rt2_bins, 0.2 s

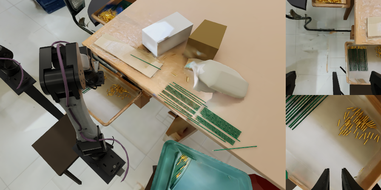R 227 -36 -17, 18 13 -98, 72 -70 4, 14. L 282 343 317, 48 -1 -88, 1 -100 2, 90. Camera 12 -519 785, 35 29 -89, 64 -77 0

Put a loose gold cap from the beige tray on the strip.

0 129 129 87 135 128 105 217 128 128 128 128 128 128 0
